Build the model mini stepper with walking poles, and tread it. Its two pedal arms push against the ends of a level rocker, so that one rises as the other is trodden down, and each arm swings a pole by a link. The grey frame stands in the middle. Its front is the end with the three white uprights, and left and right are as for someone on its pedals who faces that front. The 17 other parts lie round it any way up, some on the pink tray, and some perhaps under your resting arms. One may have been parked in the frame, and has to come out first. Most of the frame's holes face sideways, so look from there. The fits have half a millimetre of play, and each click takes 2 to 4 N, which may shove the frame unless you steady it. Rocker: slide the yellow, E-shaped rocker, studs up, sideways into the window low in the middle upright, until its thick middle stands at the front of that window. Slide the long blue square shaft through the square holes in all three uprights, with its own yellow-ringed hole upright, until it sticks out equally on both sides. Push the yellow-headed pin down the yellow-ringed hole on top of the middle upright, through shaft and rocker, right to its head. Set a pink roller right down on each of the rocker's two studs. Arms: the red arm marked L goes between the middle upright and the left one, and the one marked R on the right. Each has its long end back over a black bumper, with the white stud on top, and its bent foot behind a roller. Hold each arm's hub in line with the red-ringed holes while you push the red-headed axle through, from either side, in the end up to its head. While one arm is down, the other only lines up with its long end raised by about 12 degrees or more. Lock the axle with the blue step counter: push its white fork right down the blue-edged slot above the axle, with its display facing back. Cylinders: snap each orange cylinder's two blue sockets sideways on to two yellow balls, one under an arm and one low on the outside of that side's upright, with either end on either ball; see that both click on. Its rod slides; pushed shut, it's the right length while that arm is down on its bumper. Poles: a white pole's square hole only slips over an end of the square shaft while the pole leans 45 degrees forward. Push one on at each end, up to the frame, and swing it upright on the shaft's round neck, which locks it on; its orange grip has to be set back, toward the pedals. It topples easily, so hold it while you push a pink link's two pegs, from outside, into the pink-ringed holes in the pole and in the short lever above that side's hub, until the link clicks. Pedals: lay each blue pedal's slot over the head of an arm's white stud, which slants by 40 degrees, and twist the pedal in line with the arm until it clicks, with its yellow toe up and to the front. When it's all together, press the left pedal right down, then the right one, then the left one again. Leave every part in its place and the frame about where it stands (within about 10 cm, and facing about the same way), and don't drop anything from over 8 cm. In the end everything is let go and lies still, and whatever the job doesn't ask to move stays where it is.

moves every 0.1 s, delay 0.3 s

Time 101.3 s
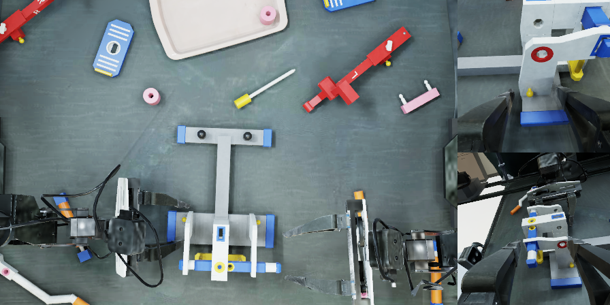C588 R523681221401515495498522598054 L485711229590543497498498400049

R526487516504493494500 L487487496497503500500
R532491515507493494500 L490483494495504500500
R533492516508493494500 L490482493495505500500
R534498517510494493500 L489479492495506501500
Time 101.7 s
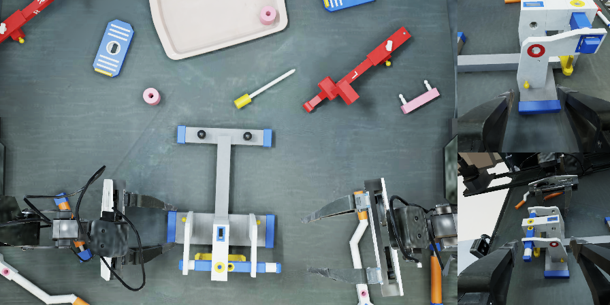C588 R529673225404523486491522597058 L481707228591542496497497400049

R535503520512496493500 L487476494494506501500
R529506516510497494500 L488479496495505501500
R522506512508498495500 L484477497496506500510
R519507510507499496500 L480472497497508500510
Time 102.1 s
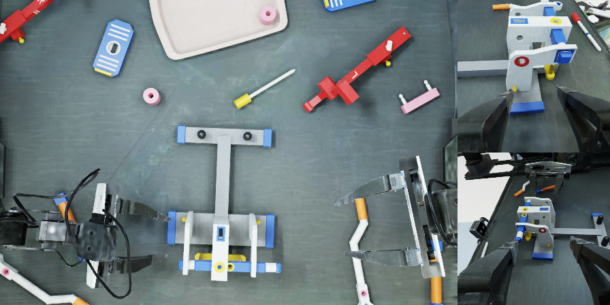C588 R541669232406530482485512598058 L478700224590541486490489401049

R517508510506499496500 L479470497497508500506
R510507506504500497500 L474474504499507501500
R504506503502500497500 L471475508502506500500
R501505500 L469475511503505500500
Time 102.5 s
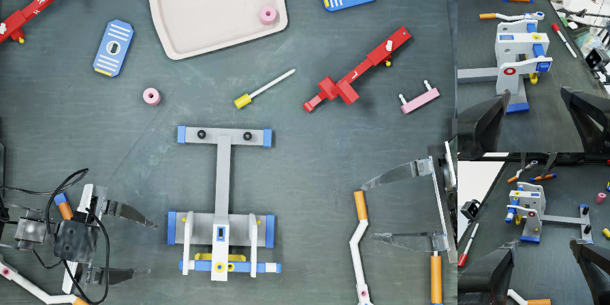C588 R549670237408535483483503599058 L473690221589539476481483403058

R500504500 L478486508503503500500
R499503500 L478490515505501500500
R499502500 L475491521507499500500
R499502500 L472488527509498499500
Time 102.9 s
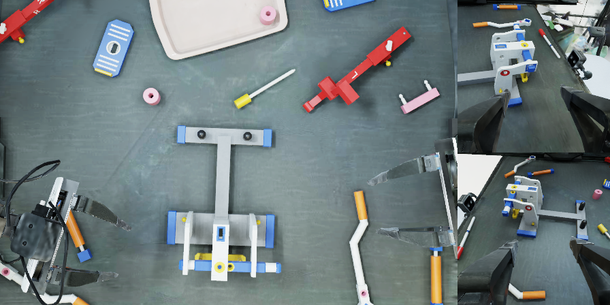C588 R551671238408537484483501599058 L465679223587538469474482405058

R499502500 L479495520507498500500
L483498524510496500500
L484497531514495499500
L487498530514495499500
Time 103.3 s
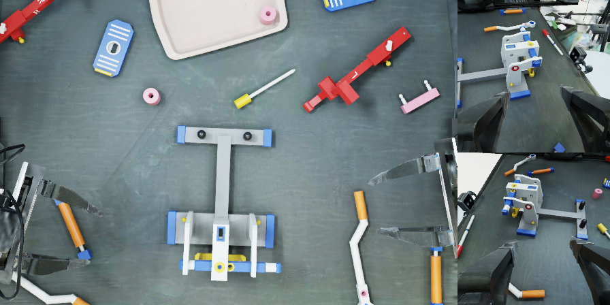C588 R551671238409538484483500599058 L456673229588538472474489404058

R499498499 L496499523517498500500
L503501517520501502500
L510499514522503502500
L515497511522504503500
